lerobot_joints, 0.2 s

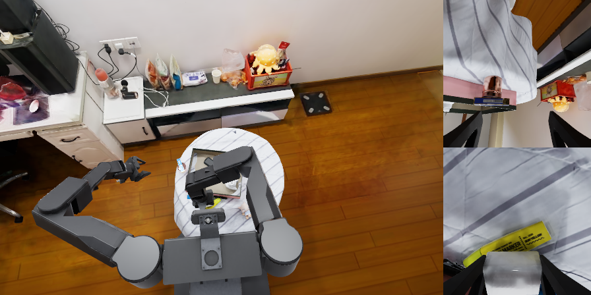R joints -69 -6 112 -84 -5 81 12, 247 27 39, -19 -23 -95, -7 97 -22, 50. L joints 76 -61 -112 76 -121 37 4, 440 326 114, 29 -57 -77, 89 45 0, 64. Camera -14 -35 1238, 43 -3 -90, -8 -100 -1
{"right_j1.pos": -68.7, "right_j2.pos": -5.8, "right_j3.pos": 112.3, "right_j4.pos": -84.3, "right_j5.pos": -4.7, "right_j6.pos": 80.8, "right_j7.pos": 11.9, "right_grip.pos": 50, "left_j1.pos": 76.4, "left_j2.pos": -61.1, "left_j3.pos": -112.4, "left_j4.pos": 76.2, "left_j5.pos": -120.8, "left_j6.pos": 37.5, "left_j7.pos": 4.0, "left_grip.pos": 64}

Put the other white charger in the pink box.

{"right_j1.pos": -73.2, "right_j2.pos": -5.5, "right_j3.pos": 111.0, "right_j4.pos": -88.6, "right_j5.pos": -18.2, "right_j6.pos": 79.8, "right_j7.pos": 21.0, "right_grip.pos": 9, "left_j1.pos": 76.4, "left_j2.pos": -61.1, "left_j3.pos": -112.4, "left_j4.pos": 76.2, "left_j5.pos": -120.8, "left_j6.pos": 37.5, "left_j7.pos": 4.0, "left_grip.pos": 65}
